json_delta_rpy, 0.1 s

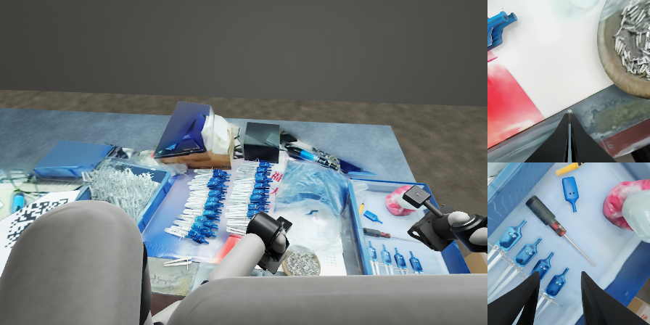R 378 -383 151, 42 6 -90, 53 -83 19, 38. L 337 23 48, 9 -7 -99, -61 -79 0, 2. Base. Camera 63 58 763, 69 3 -73, 0 -100 -4

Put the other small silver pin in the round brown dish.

{"right": {"grip": 0.43}, "left": {"position": {"x": -0.5, "y": 0.5, "z": -0.1}, "rotation": {"roll": 0.1, "pitch": 0.1, "yaw": 0.0}, "grip": 0.00}}
